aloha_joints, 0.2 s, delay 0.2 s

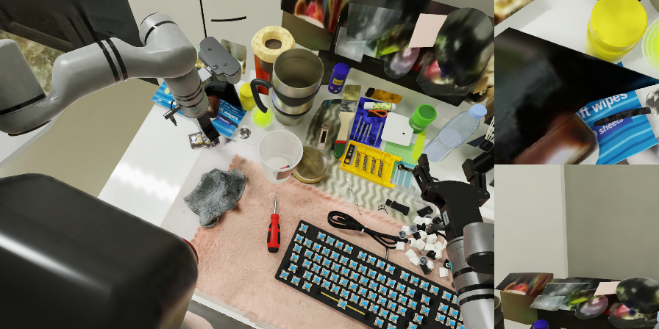R joints -9 121 -56 -103 -102 -60 117, 422 -319 228, 92 27 -27, 28 -96 -1, 64. L joints -63 -109 111 43 131 76 -186, 419 115 23, 10 -5 -99, -47 -88 0, 38. Camera 89 -128 753, 37 17 -91, 40 -92 -1
[-1.097, -1.908, 1.939, 0.752, 2.288, 1.329, -3.243, 0.59, -0.163, 2.120, -0.975, -1.802, -1.779, -1.056, 2.043, 1.00]

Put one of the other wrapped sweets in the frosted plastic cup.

[-1.100, -1.926, 1.941, 0.708, 2.291, 1.297, -3.226, 0.41, -0.163, 2.120, -0.975, -1.802, -1.779, -1.056, 2.043, 1.00]
